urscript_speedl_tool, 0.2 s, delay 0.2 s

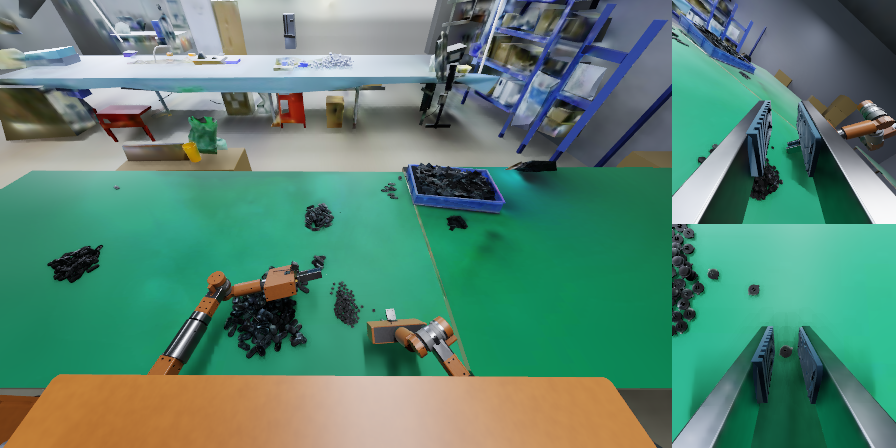R 177 809 297, -3 87 49, 100 -1 6, 19. L -59 656 402, 97 -2 23, 17 -61 -77, 20. Base. Camera 835, 0 72 69, 100 0 0

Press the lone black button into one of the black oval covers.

speedl(in_tool([-0.010, 0.001, 0.009, 0.00, 0.00, 0.00]), a=5) # right
rq_move(207) # right
speedl(in_tool([0.000, 0.000, 0.000, 0.00, 0.00, 0.00]), a=5) # left
rq_move(197) # left
set_base([0.000, 0.000, 0.00])
